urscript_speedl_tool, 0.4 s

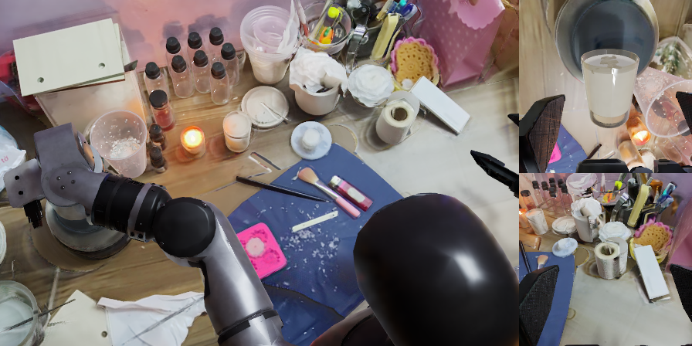R 333 809 415, -67 29 69, 73 5 68, 82. L -241 827 350, -8 98 18, -34 -19 92, 82. Camera 987, 0 91 41, 100 0 0

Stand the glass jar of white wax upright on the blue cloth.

speedl(in_tool([0.000, 0.000, 0.000, 0.00, 0.00, 0.00]), a=5) # right
rq_move(0) # right
speedl(in_tool([0.004, -0.010, 0.056, 0.01, -0.10, 0.01]), a=5) # left
rq_move(0) # left
